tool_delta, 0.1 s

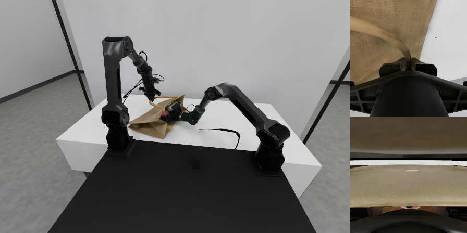R -67 540 879, -80 25 55, -57 0 -82, 56. L -156 439 920, 3 94 33, -92 -10 37, 12. Camera 577, 0 53 85, 100 0 0

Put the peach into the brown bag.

R501500500501500501497 L497500488504498499496
